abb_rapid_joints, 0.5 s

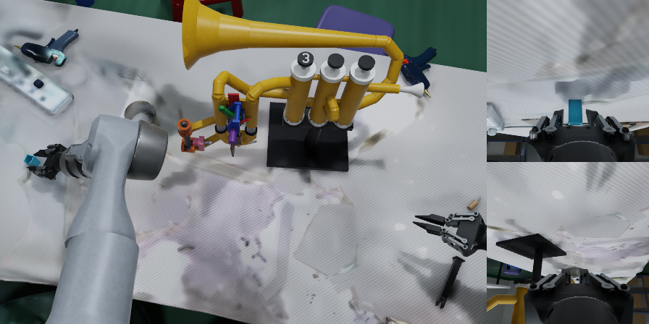R joints 12 16 -87 86 -119 -23 48, 437 -262 157, 25 84 -48, -96 28 -1, 13. L joints 169 75 -7 -61 -72 31 15, 438 709 20, 6 86 -51, -100 6 -1, 38. Camera 95 58 1046, 41 9 -91, 21 -98 0
T_ROB_R: MoveAbsJ [12.2,15.9,-87.3,85.5,-118.8,-23.0,48.2], vmax, fine, tool0;
T_ROB_R: g_MoveTo 12.9;
T_ROB_L: MoveAbsJ [168.6,75.2,-6.9,-61.3,-72.4,31.4,14.7], vmax, fine, tool0;
T_ROB_L: g_MoveTo 37.8;

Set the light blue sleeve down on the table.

T_ROB_R: g_MoveTo 13.5;
T_ROB_L: MoveAbsJ [166.6,75.3,-6.5,-63.8,-72.2,31.3,14.0], vmax, fine, tool0;
T_ROB_L: g_MoveTo 0.0;
